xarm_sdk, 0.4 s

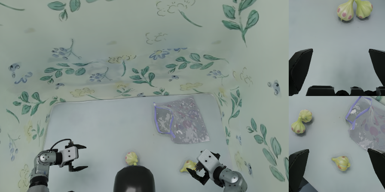R 160 -215 263, 53 47 -71, 66 -75 0, 82. L 217 245 158, 14 -74 -66, -99 -16 -4, 78. Camera 17 -23 1070, 48 -1 -88, -4 -100 -2
right.set_servo_cartesian([160.4, -215.3, 263.1, -180.0, -45.1, 41.7])
right.set_gripper_position(849)
left.set_servo_cartesian([217.4, 244.7, 158.0, -176.8, -48.8, -83.5])
left.set_gripper_position(810)

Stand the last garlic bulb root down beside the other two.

right.set_servo_cartesian([160.6, -215.3, 263.3, -180.1, -45.0, 41.8])
right.set_gripper_position(850)
left.set_servo_cartesian([213.0, 249.8, 156.1, -178.2, -48.7, -81.1])
left.set_gripper_position(818)
